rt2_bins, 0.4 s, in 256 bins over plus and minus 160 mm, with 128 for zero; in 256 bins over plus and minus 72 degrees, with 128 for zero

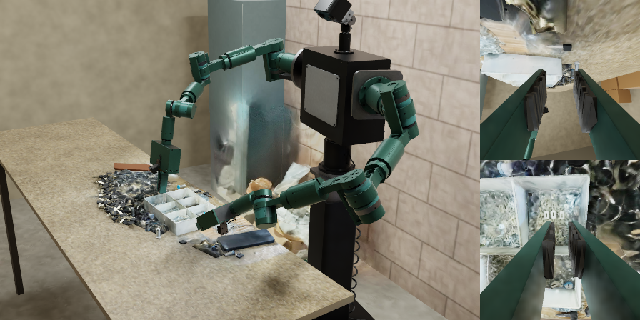R 585 -142 83, 17 9 -98, 23 -97 -5, 13. L 528 202 94, 35 -74 -58, 91 42 2, 26. Camera 947 1676 862, -32 -88 -34, -94 34 0

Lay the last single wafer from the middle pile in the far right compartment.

0 100 115 142 128 126 128 211 128 128 128 128 128 128 171
